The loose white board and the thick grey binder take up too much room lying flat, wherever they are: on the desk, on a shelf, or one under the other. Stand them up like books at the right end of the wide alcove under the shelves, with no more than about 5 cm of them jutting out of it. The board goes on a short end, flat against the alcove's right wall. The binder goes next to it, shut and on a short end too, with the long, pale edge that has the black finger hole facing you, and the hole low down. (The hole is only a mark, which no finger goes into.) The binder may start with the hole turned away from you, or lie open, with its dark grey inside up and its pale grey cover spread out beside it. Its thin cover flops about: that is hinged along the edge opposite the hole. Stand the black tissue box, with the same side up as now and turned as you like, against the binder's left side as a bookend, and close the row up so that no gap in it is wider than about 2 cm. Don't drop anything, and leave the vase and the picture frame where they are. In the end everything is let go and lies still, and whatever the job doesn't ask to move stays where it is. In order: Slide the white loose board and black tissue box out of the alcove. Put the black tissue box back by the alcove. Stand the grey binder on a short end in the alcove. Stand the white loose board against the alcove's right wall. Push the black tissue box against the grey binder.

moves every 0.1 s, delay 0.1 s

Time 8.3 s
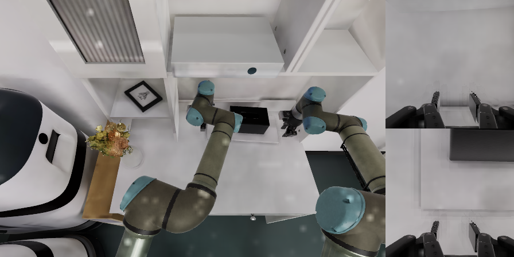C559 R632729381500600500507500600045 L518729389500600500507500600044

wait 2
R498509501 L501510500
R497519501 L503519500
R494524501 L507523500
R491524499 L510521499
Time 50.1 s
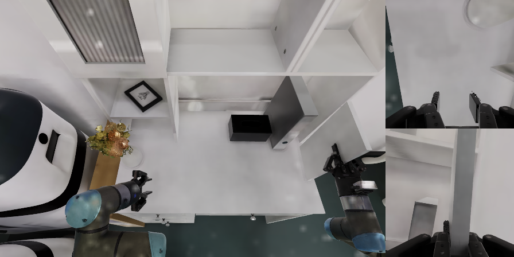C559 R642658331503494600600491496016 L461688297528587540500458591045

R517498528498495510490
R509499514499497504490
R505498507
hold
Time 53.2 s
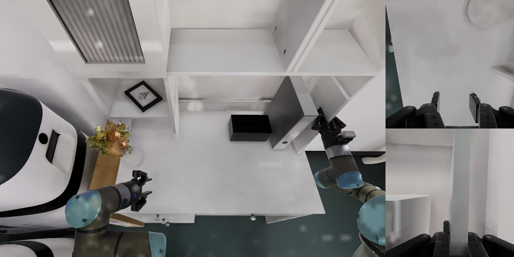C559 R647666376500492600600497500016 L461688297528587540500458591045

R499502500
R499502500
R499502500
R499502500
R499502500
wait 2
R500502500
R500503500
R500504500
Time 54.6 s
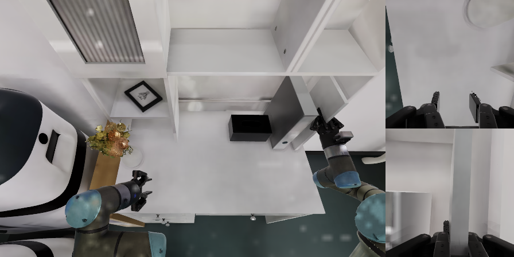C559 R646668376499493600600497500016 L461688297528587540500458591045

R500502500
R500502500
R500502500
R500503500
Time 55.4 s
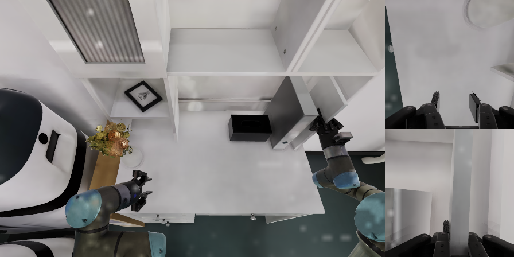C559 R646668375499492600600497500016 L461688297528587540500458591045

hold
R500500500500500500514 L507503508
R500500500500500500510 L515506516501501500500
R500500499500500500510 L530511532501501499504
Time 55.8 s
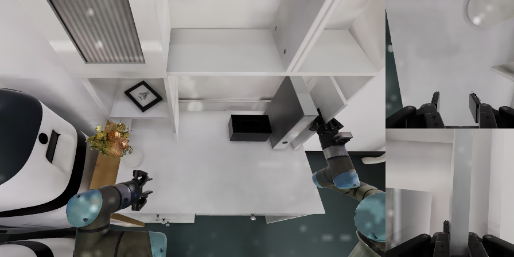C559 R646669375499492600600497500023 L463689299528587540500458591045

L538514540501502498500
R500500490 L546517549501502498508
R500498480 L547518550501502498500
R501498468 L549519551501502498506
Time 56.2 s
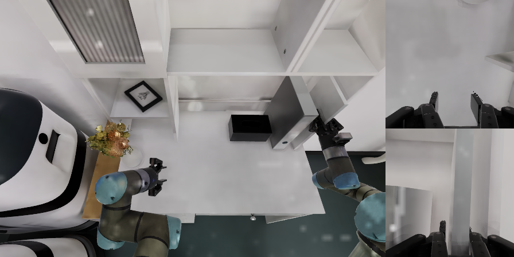C559 R646669372499493600600497500026 L479694315531586541502457590053

R501497464 L549519551501502498500
R501498462 L550519551502502498506
R500497462 L550519551502502498500
R502497461 L550520550503502498505
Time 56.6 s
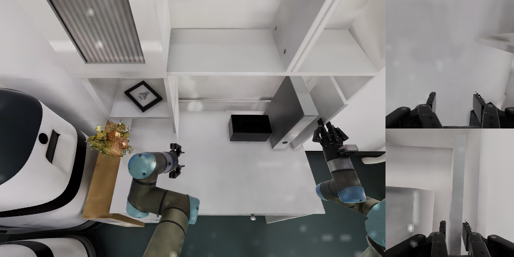C559 R646669359499493600600497500026 L497701333534584542503455589059

R503496460 L549520550503501498500
R511493453 L550520550503501498500
R517489445 L550520550503501497500
R523487443 L550520550504501497500
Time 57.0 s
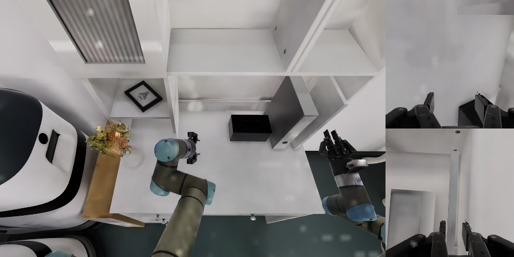C559 R649668343499493600600497500026 L515708352537582544503452587060

R522487445 L550520550504501497500
R517490458 L550520550504501498500
R512492469 L550521550504501498500
R506495486 L548520546505500498500
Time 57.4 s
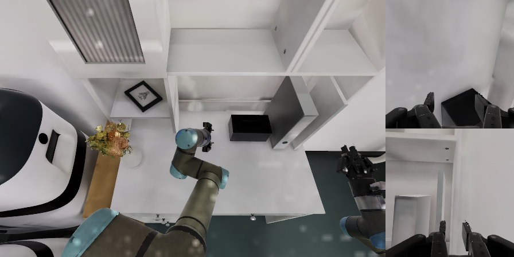C559 R655664326499493600600497500026 L533715370541578548502447585060

R503497494 L546519544505500498500
L535515533503500498500
L525512525502501498500
L511506511
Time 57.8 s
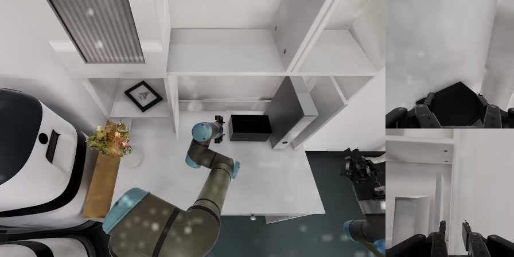C559 R656664325499493600600497500026 L547721383543575551501443582060

L505503505
hold
hold
L507507504
L513513508
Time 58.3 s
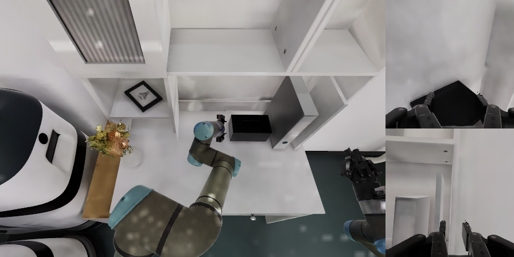C559 R656664325499492600600497500026 L548722384543574551501443582060

L519515509
L518512507
L519507503
L519504501
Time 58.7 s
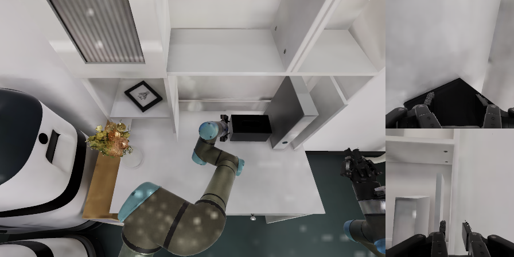C559 R656663325499492600600497500026 L555726387543574551501442582060

L522501500500499501500
L525501500
L527501500
L527502499
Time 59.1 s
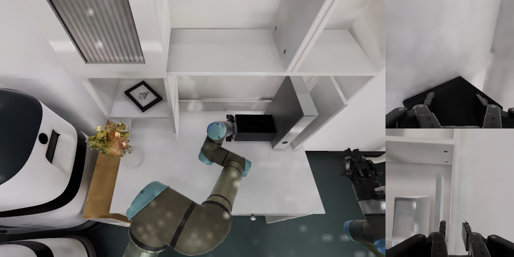C559 R656663325499492600600497500026 L562726387542574552501442582060

L527502499
L527502499
L527501499
L527501499
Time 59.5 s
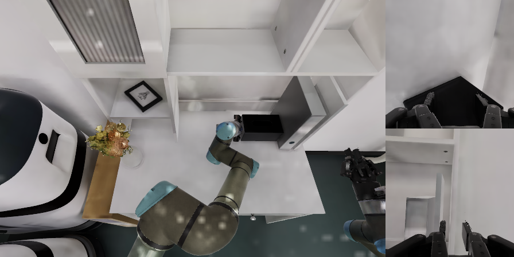C559 R656663325499492600600497500026 L573726387542574552501442582060

L525501499500499500500
L524502500
L516501499
L507501500
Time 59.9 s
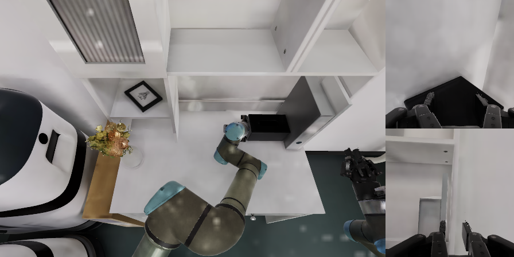C559 R656663325499492600600497500026 L581726387542574552500442582060

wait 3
L501501499
L502501499
L503501499
L504501500
L504501500
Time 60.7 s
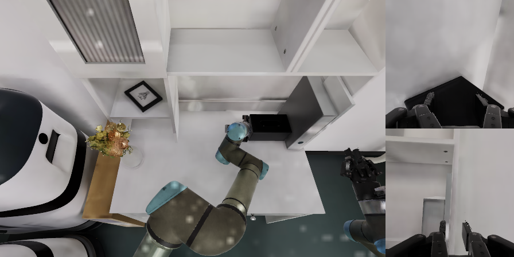C559 R656663325499492600600497500026 L582726387542574552500442582060

L504500500
L504500499
L504500500
L504500500
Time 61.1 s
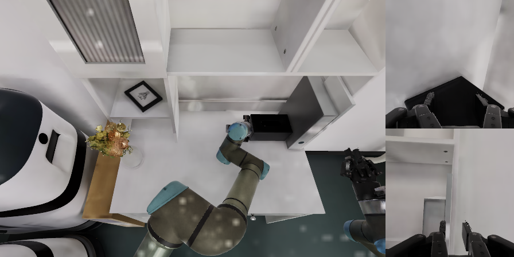C559 R656663325499492600600497500026 L583726387542574552500442582060

L504500500
L504500499
L504500500
L500500500
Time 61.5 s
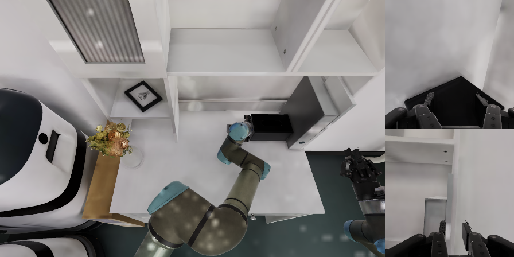C559 R656663325499492600600497500026 L584726387542574552500442582060

hold
hold
hold
hold
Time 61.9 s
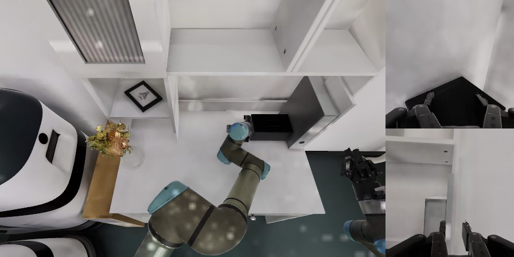C559 R656663325499492600600497500026 L584727387542574552500442582060

L491494497
L481490494
L475479487
L477473483
L479468477
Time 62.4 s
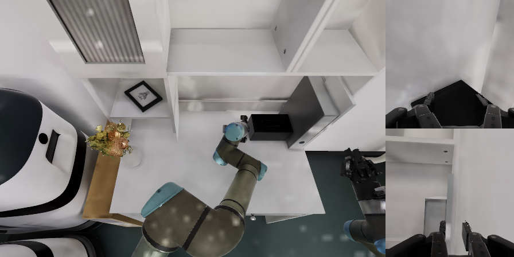C559 R656663325499492600600497500026 L578722384542574552500443582060

L479468475
L476465463
L474462453500500501500
L473460443
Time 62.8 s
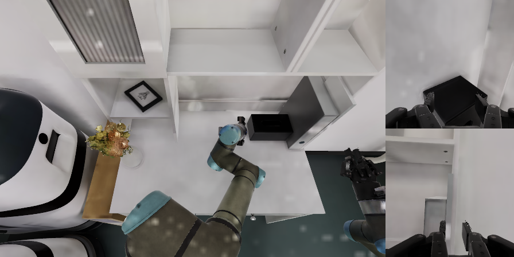C559 R656663325499492600600497500026 L568709370542575552501443582060

L475460441
L475462439
L475463439
L476465441
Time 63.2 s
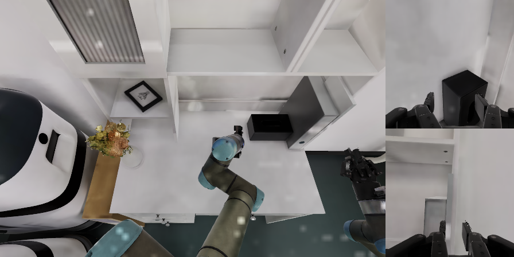C559 R656663325499492600600497500026 L559695348541575552501443582060

L477466444
L482474457
L486481468500499499500
L493492485
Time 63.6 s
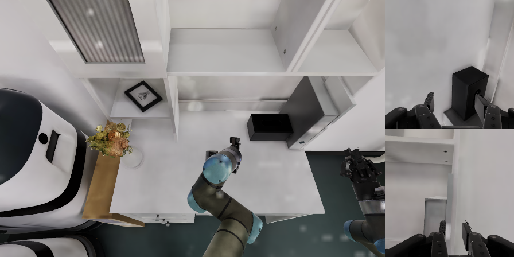C559 R656663325499492600600497500026 L552685331542575552501442582060

L497497494
hold
hold
hold
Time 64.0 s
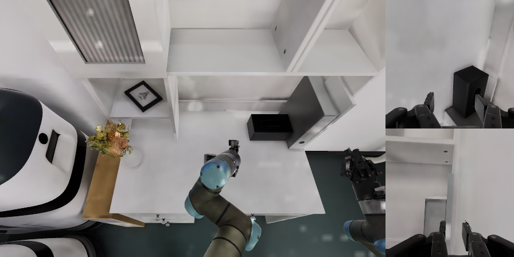C559 R656663325499492600600497500026 L551684329542574552500443582060

hold
hold
hold
hold
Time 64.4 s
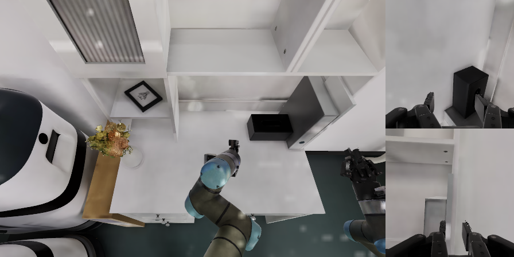C559 R656663325499492600600497500026 L551684329542574552500443582060

hold
hold
hold
hold
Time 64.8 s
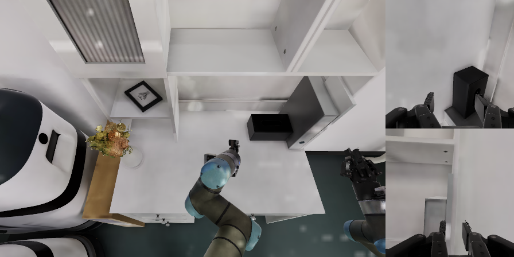C559 R656663325499492600600497500026 L551684329542574552500442582060

hold
hold
hold
hold
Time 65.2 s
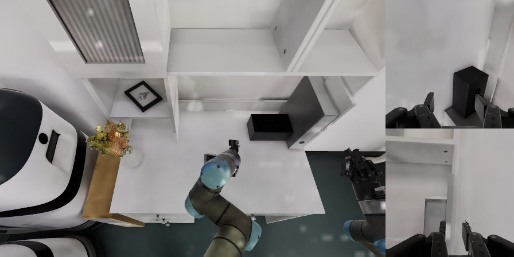C559 R656663325499492600600497500026 L551684329542574552500442582060

done
